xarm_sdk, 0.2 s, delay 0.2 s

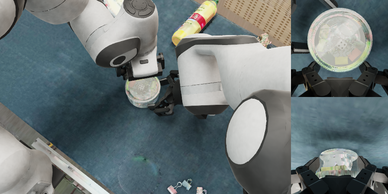R 404 93 27, -16 68 -72, -97 -24 -1, 80. L 424 165 42, 1 2 -100, -72 69 0, 80. Camera 55 -116 902, 34 24 -91, 58 -82 0
right.set_servo_cartesian([404.1, 92.6, 26.9, -179.5, 44.1, -75.7])
right.set_gripper_position(797)
left.set_servo_cartesian([424.4, 165.3, 41.8, 179.7, 1.4, -133.6])
left.set_gripper_position(797)

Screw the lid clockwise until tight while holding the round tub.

right.set_servo_cartesian([410.2, 87.3, 27.7, -180.1, 44.8, -75.2])
right.set_gripper_position(848)
left.set_servo_cartesian([429.4, 162.0, 40.5, 179.8, 0.1, -136.0])
left.set_gripper_position(848)
